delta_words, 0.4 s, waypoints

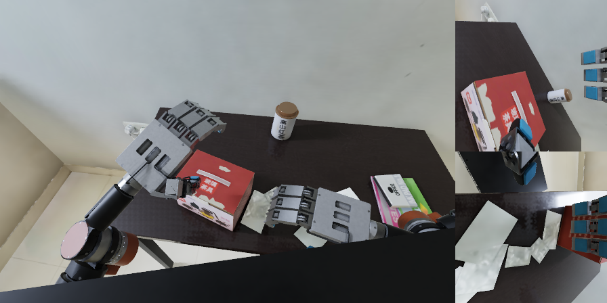R 184 587 175, -10 99 13, 58 16 -80, 85, tips -101 -50 145, -128 -152 145, -99 -167 142, -73 -187 139. L -80 448 321, 10 87 49, 16 -50 85, 116, tips -103 44 145, -141 181 139, -112 197 138, -79 207 137. Base. Head -8 52. Camera 692, 0 79 62, 100 0 0

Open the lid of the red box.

R left 26 down 30 away 31 tipright 1 open 2t500500500i500500500m500500500r500500500 L right 0 open 1t500500500i500500500m500500500r500500500 B500500500
